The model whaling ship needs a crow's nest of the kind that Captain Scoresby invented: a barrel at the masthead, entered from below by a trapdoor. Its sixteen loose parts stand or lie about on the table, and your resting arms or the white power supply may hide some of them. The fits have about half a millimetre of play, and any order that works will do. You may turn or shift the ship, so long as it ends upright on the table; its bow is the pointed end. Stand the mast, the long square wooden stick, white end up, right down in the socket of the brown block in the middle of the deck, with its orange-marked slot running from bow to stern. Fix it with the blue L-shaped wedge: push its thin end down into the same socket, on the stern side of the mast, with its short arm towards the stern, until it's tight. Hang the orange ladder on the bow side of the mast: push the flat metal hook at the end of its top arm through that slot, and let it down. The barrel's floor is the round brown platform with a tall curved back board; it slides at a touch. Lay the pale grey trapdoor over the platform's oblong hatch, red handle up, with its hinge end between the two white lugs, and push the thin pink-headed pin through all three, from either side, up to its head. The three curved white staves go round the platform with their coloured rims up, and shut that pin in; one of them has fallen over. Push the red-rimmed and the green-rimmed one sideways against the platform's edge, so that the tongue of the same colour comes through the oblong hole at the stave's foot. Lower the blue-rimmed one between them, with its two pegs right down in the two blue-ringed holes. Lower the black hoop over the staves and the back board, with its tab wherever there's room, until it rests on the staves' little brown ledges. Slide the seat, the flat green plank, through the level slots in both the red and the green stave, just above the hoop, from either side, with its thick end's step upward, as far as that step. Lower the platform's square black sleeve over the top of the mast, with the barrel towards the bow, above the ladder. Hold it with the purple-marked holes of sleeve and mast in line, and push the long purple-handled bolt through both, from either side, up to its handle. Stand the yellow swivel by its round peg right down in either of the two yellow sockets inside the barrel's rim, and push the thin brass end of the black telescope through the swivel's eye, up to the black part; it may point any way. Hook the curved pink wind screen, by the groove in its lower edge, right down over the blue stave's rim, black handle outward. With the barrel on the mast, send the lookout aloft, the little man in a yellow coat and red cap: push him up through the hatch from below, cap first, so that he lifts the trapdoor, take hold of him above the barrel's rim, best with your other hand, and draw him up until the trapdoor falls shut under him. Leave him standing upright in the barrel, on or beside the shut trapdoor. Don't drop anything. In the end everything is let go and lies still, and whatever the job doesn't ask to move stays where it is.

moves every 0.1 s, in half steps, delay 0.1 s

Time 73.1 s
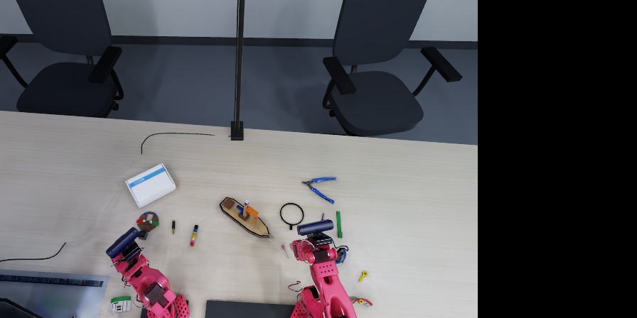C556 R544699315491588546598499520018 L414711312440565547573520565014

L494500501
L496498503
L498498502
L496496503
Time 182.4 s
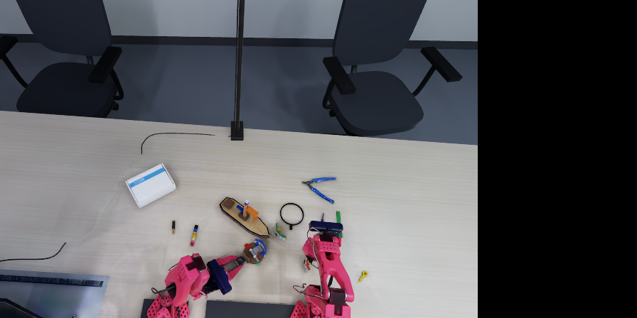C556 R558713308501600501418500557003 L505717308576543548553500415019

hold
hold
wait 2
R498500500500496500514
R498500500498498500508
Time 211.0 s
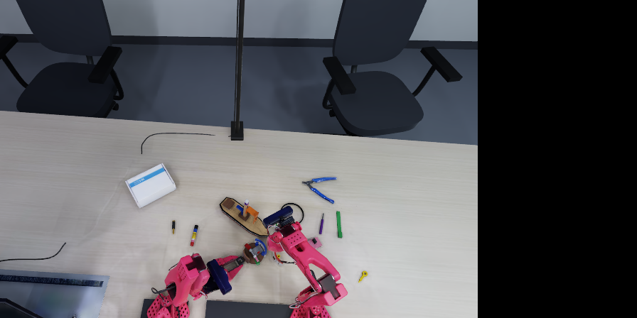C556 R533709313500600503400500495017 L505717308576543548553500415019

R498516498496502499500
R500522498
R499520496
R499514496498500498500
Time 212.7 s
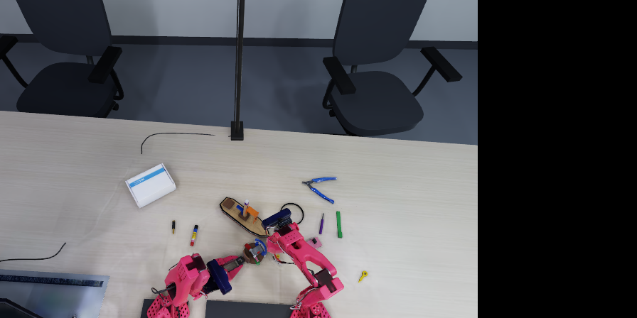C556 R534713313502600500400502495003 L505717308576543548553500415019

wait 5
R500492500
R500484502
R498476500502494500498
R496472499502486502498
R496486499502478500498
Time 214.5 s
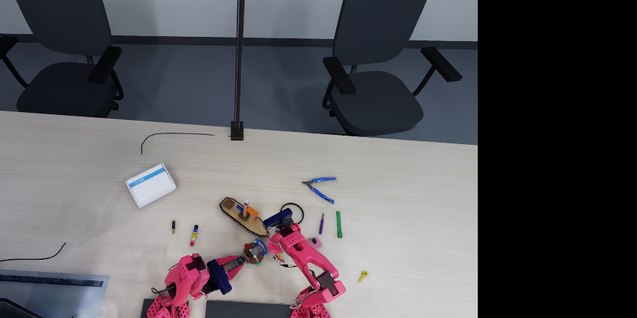C556 R534712313500600502402501480003 L505717308576543548553500415019

R495508497
R495504497
R498502498
R498502498
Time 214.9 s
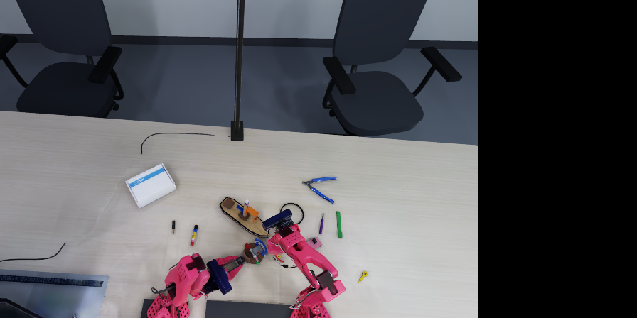C556 R534713313500600502402501480003 L505717308576543548553500415019

R496502499
R496502499
R497502496
hold
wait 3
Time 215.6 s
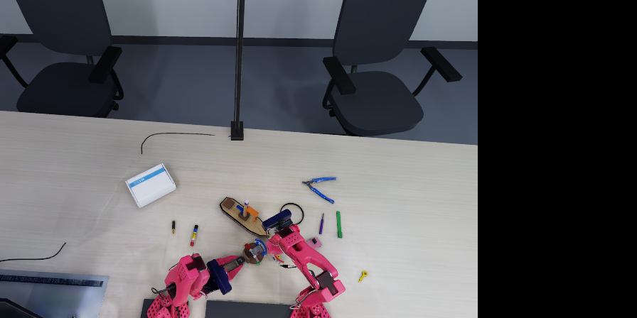C556 R533713313500600502402501479003 L505717308576543548553500415019

hold
R500500500500500500514
R500500500500500500508
R502500500500502500505
hold
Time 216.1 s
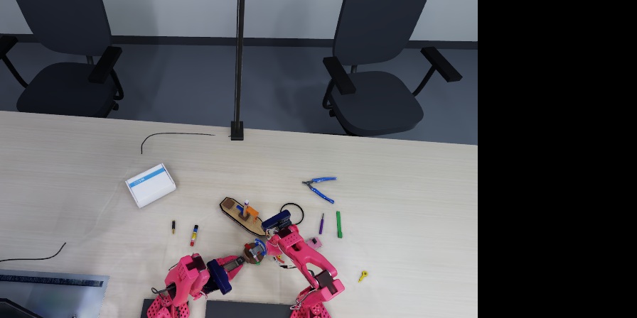C556 R533714312501600501402501478011 L505717308576543548553500415019

R500496502
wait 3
R498494502
R496488503502502502500
R496476503
R498468500
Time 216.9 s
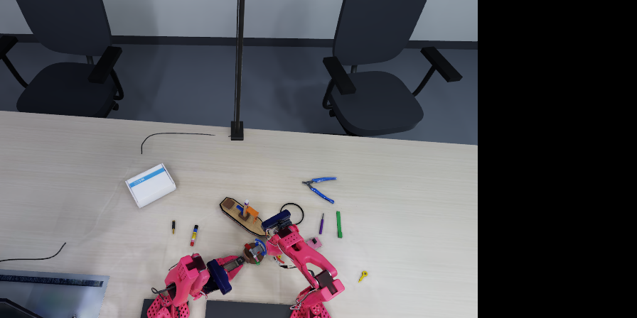C556 R533712312501600500402501478011 L505717308576543548553500415019

R498466502507500503500
R500470500511500506500
R501472504529500516500
R501476504540500524500
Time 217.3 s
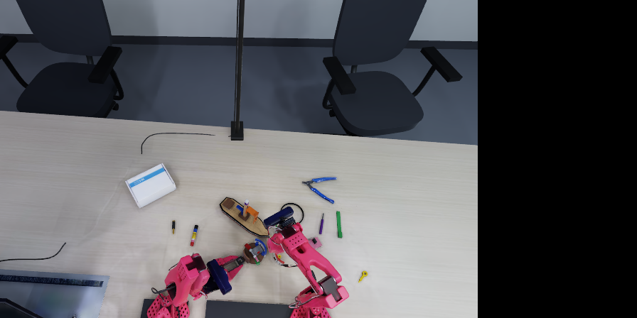C556 R533706313495599512402497478011 L505717308576543548553500415019

R501490504542500524500
R501498504542500524500
R503506504535500519500
R503510504529500516500
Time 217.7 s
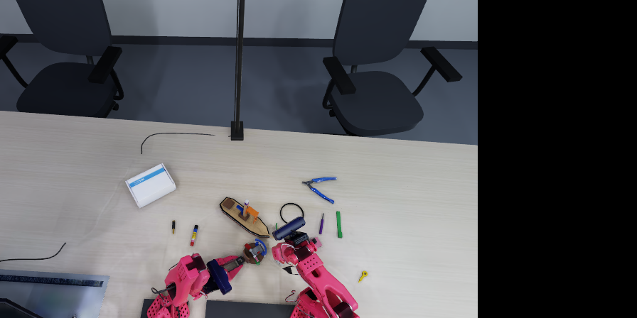C556 R532704314478589541404487475011 L505717308576543548553500415019

R502510502520500511500
R502510502513500506500
R503504504507500503500
hold
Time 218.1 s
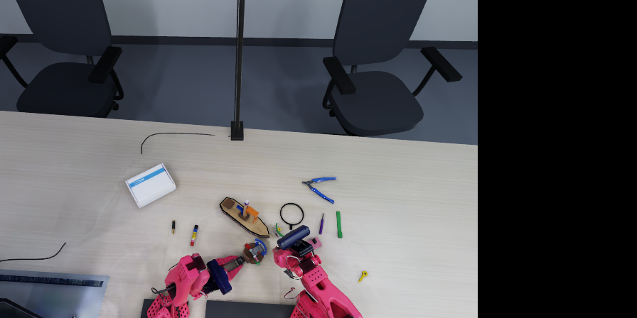C556 R533706314473583549405484474011 L505717308576543548553500415019

hold
hold
R500502500491502497507
R499504496481504493507
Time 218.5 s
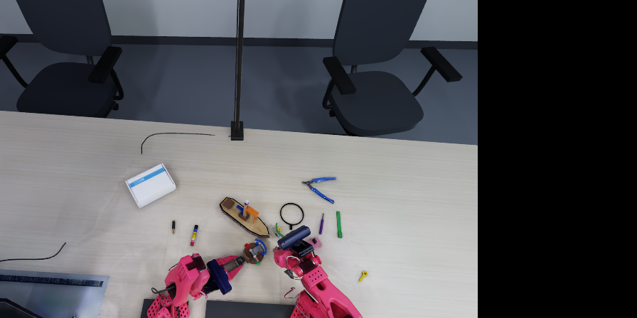C556 R533706314473583549405485474013 L505717308576543548553500415019

R499502496466506487505
R499502496457508480500
R498502498457510480500
R498502498459510480500
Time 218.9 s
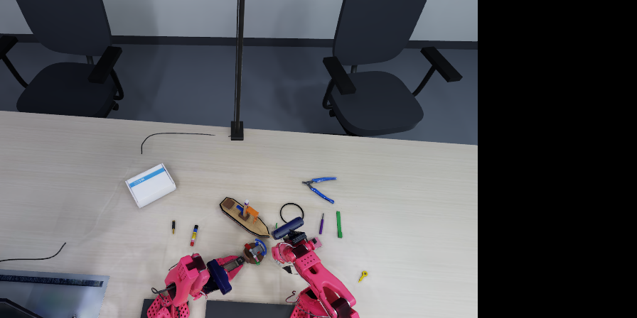C556 R533708313488596524402492483018 L505717308576543548553500415019

R496500499465508481500
R496500499471506484500
R496506501482504490500
R494510503493502495500
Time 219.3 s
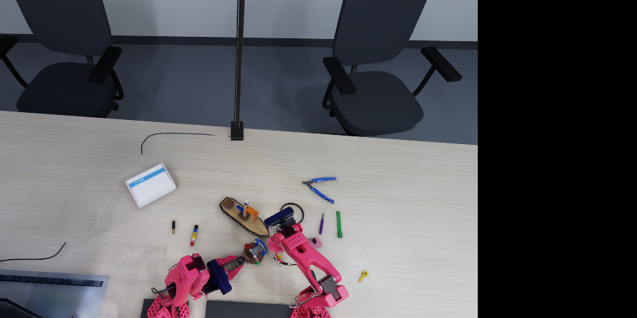C556 R533709313500600503401500488018 L505717308576543548553500415019

R498516498
R500520498498502498500
R501518496
R500514498498500498500
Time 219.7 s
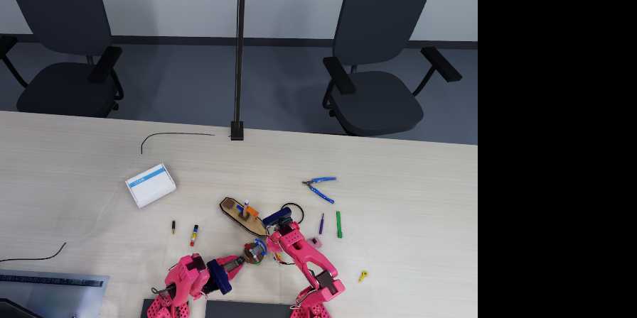C556 R533712313501600501401501489018 L505717308576543548553500415019

R502506502502500502500
R504500501
R504498501
R504498501
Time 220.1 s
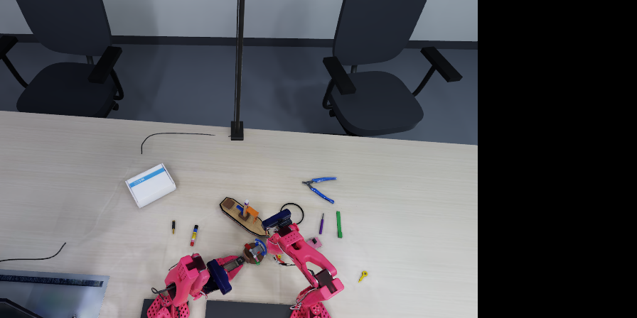C556 R534713313502600500401502489018 L505717308576543548553500415019

hold
hold
hold
hold
R502500500500500500483
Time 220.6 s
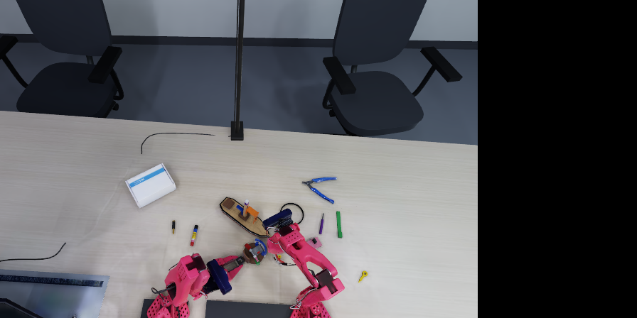C556 R534713313501600500401501489018 L505717308576543548553500415019

R502500500500500500483
R500500500500500500492
hold
hold
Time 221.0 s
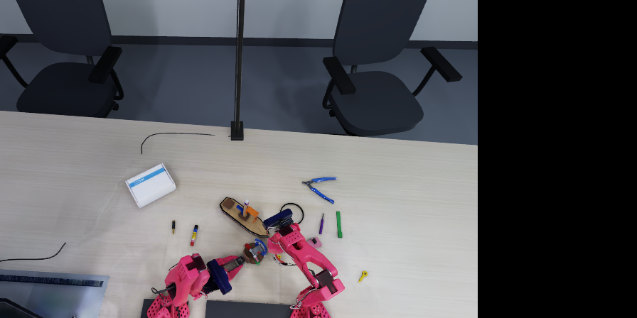C556 R534713313501600500401501489003 L505717308576543548553500415019

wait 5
R500492500
R500484500
R499480504500496500498
R498476510500492500498
R494488517500488500498
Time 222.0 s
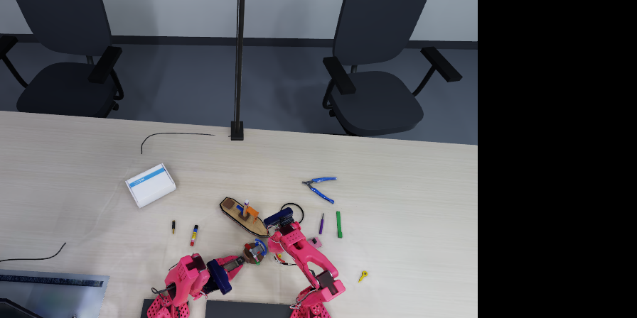C556 R534710313502600500401502485003 L505717308576543548553500415019

R493502523502486500498
R497506519502490500498
R499508510
R499512506502500500498
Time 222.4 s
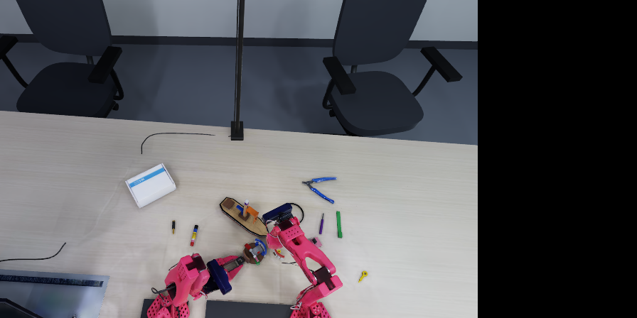C556 R533710316501600501403501478003 L505717308576543548553500415019

R500514502
R502514500498500500498
R502512500
R500512500
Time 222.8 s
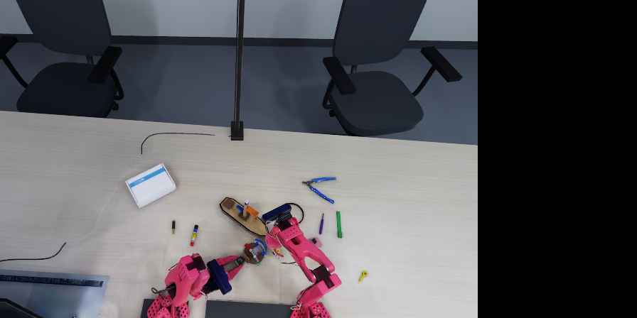C556 R533712317501600501403501477003 L505717308576543548553500415019

R500508502
R500504502
hold
hold
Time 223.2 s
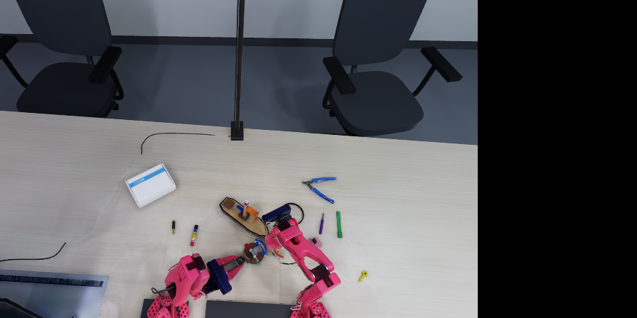C556 R533713316501600501403501477003 L505717308576543548553500415019

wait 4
R500488502502500502498 L506492499501502496490
R498476502 L512488500503502491490
R496468503504490501498 L512488498505504493490
R492466503504478501498 L512488496505506493490
R489470506509456503498 L515488494505506491490
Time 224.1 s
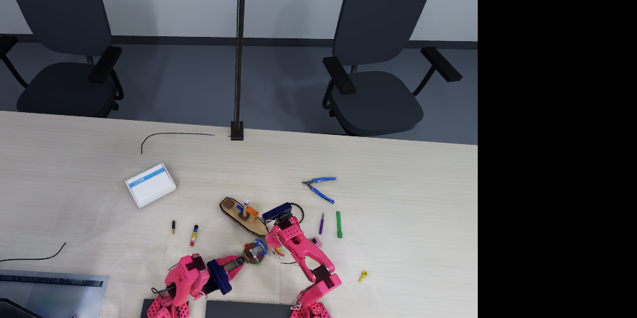C556 R533709317501600501404501471003 L505717308577543547552500415019

R487474508512436502498 L517486491505508491490
R485474506514426502498 L511494490502508498490
R482474505514418500498 L506500489500506500490
R481472505516416498498 L504500489500506500490
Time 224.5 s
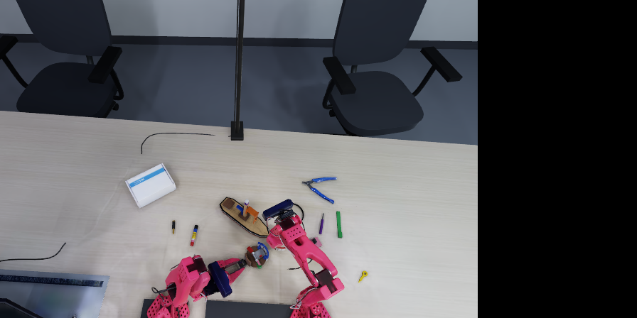C556 R531705320496599510433505426003 L506717306578543545550500413019

R481470505518416497498 L504500489500506500490
R479470505521414495498 L503500493
R478472503523414494498 L501500496
R480478499523416493498 L501500496
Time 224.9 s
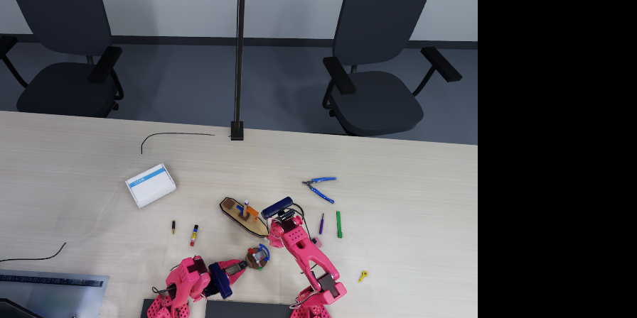C556 R527700321490598520492519402003 L507717305579543543548500412019

R481486497523416489498 L501500496
R479490497525416488498 L501500496
R481494497526418486498
R481496495528420484498
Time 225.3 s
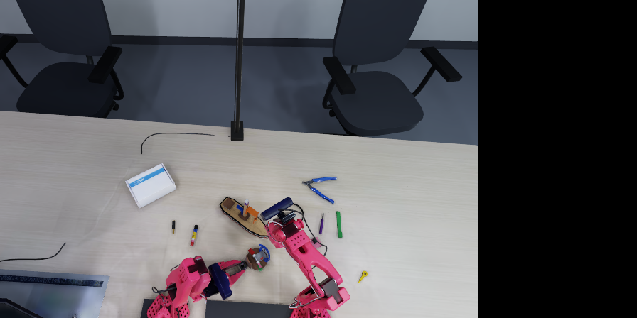C556 R523697322482594530558535427003 L507717305580543543547500412019

R481496493528420482498
R481496495532420481498
R483496494534422481498
R485496492533422477498
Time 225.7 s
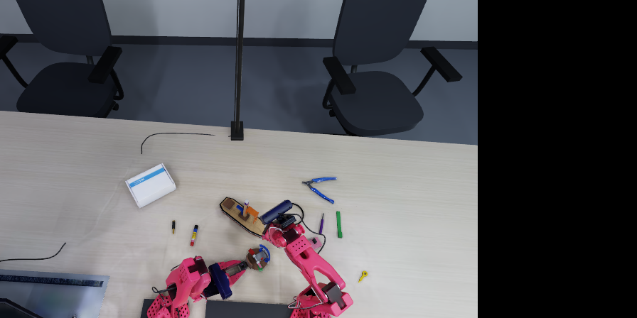C556 R521696322476589538590535475003 L507717305580543543547500412019

R485496492535422475498
R484498490535424475498
R484496490537426474498
R487496492539428474498
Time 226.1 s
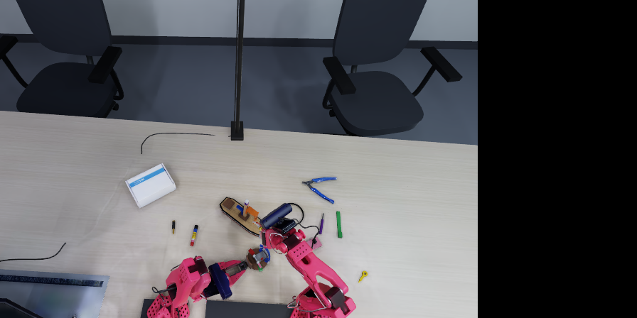C556 R518696321469584545592515537003 L507717305580543543547500412019

R487496492540428472498
R487498492542430469498
R489496492544430469498
R489496492544432469498
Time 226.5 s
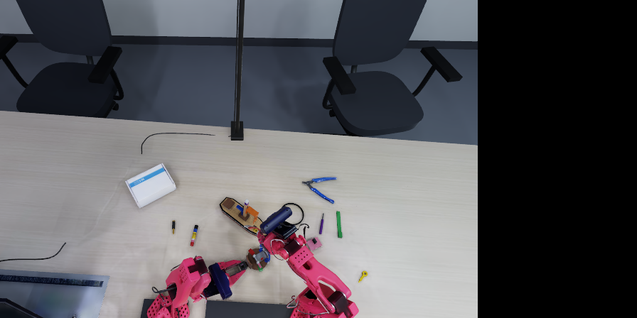C556 R516695320462577551559478578003 L507717305580543543547500412019

R489496492546434469498
R489500492546438467498
R489502494546442467498
R491522495536452472498
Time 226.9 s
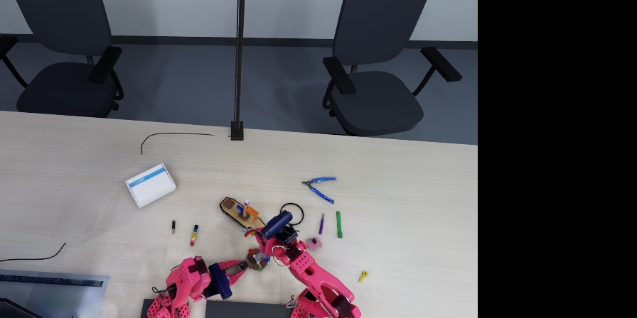C556 R515695320454569556509440580003 L507717305580543543547500412019

R491540495527464478498
R495548491514476484498
R497548490507486491498
R499538490502492498498
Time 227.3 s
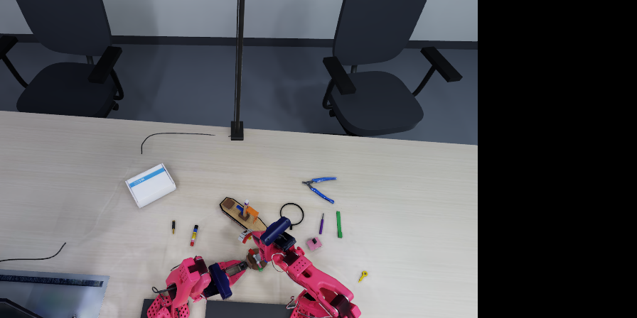C556 R514704320451564559489428569003 L507717305580543543547500412019

R500528488
R499514492
R497506494
R495500495
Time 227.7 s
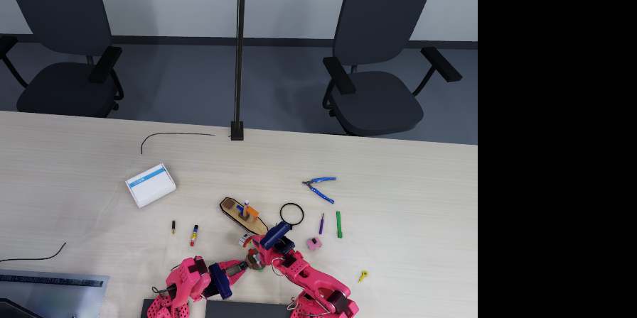C556 R514706319451565558489429569003 L507717305580543543547500412019

R495500495
R495500495
R495500495
hold
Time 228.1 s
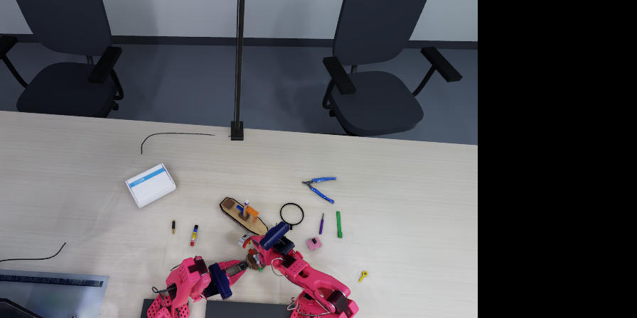C556 R514706319450565558488429569003 L507717305580543543547500412019

hold
hold
hold
R497486505502500500498
R495470507502500502498
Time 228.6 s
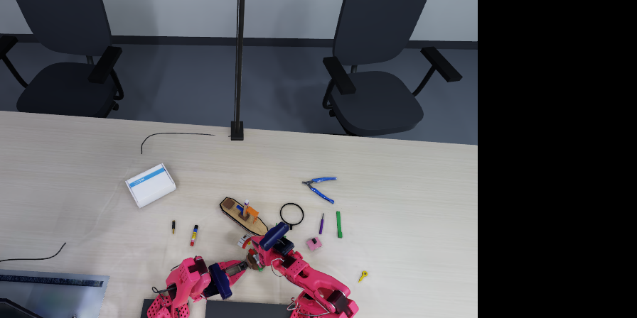C556 R514707318450565557487429570003 L507717305580543543547500412019

R493450509
R492434511
R497428505
R504426497502500500498
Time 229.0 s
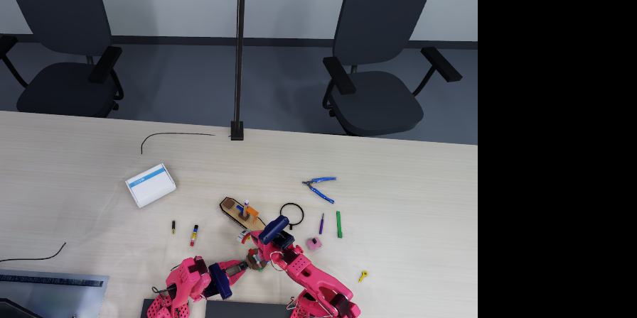C556 R513696320451566557487430570003 L507717305580543543547500412019

R504444497491500491498
R502464498481500483498
R500482498474498476498
R500492498469498470498
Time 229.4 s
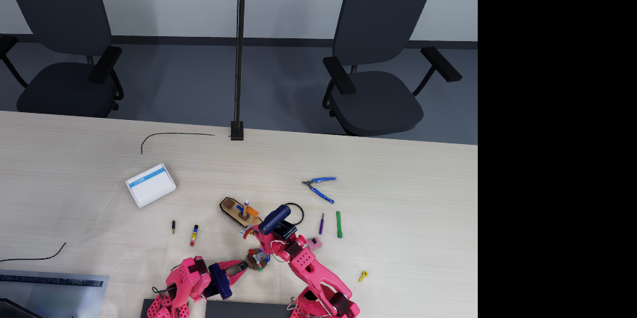C556 R514687319459577548480441578003 L507717305580543543547500412019

R499500496467498469498
R501502494469498470498
R501516496472498472498
R500528498474498474498
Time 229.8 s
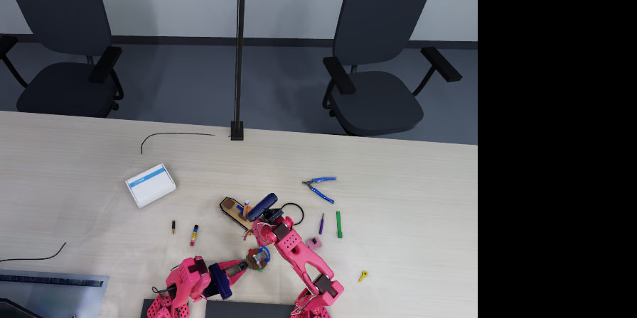C556 R514690318478594527468468589003 L507717305580543543547500412019

R500548498476498477498
R500558500479498481498
R502556498481498483498
R505552495483498484498
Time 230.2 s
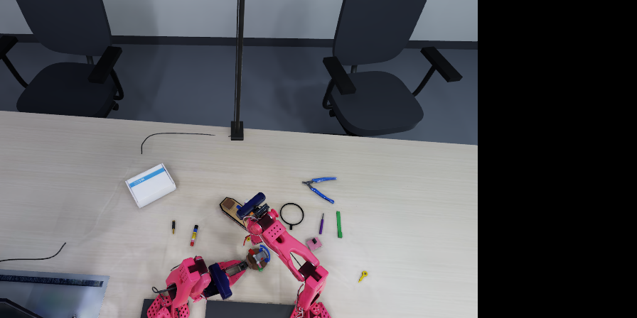C556 R514701317494599510465489593003 L507717305580543543547500412019

R505542495488498490498
R505538495490498489498
R504528497493498495498
R502522498
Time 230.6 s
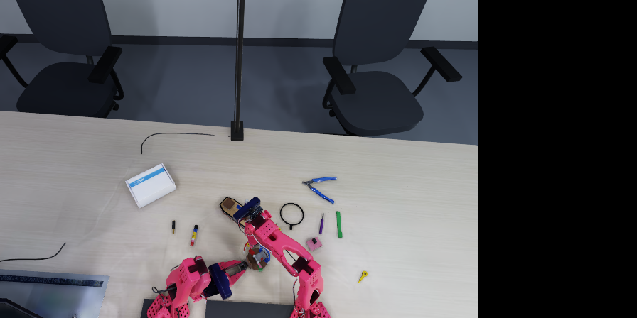C556 R515709317500600503463498593003 L507717305580543543547500412019

R500520500
R500520500
R502516498
R502512498
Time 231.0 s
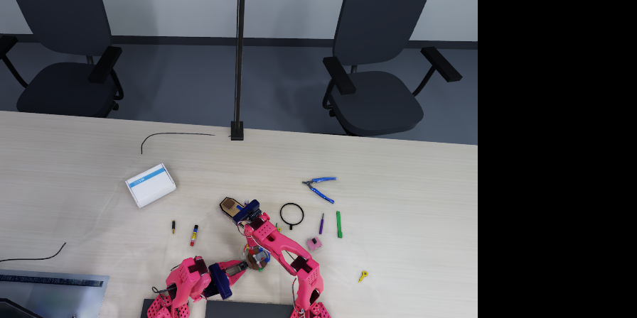C556 R515713316500600503463498593003 L507717305580543543547500412019

R500508500
hold
hold
hold
